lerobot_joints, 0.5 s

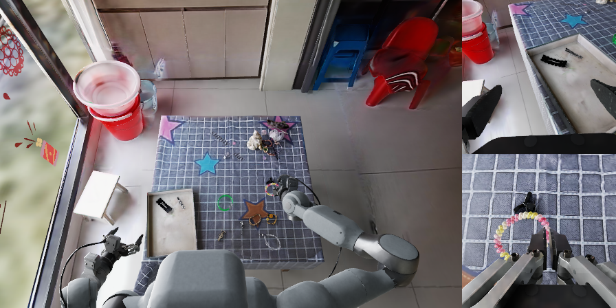R joints 6 22 -69 106 109 -17 40, 529 -301 53, 54 -1 -84, 0 -100 0, 8. L joints 118 -73 -71 -134 -25 28 35, 303 326 155, 79 -23 -57, -27 -96 2, 100. Camera 4 -39 1291, 50 -3 -87, -1 -100 2
{"right_j1.pos": 6.5, "right_j2.pos": 22.4, "right_j3.pos": -68.7, "right_j4.pos": 105.8, "right_j5.pos": 109.1, "right_j6.pos": -17.3, "right_j7.pos": 40.2, "right_grip.pos": 8, "left_j1.pos": 117.9, "left_j2.pos": -72.9, "left_j3.pos": -70.6, "left_j4.pos": -134.4, "left_j5.pos": -25.0, "left_j6.pos": 27.7, "left_j7.pos": 35.0, "left_grip.pos": 100}

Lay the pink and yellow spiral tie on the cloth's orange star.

{"right_j1.pos": 3.8, "right_j2.pos": 24.1, "right_j3.pos": -69.7, "right_j4.pos": 115.4, "right_j5.pos": 109.7, "right_j6.pos": -10.9, "right_j7.pos": 50.0, "right_grip.pos": 0, "left_j1.pos": 117.9, "left_j2.pos": -72.9, "left_j3.pos": -70.6, "left_j4.pos": -134.4, "left_j5.pos": -25.0, "left_j6.pos": 27.7, "left_j7.pos": 35.0, "left_grip.pos": 100}
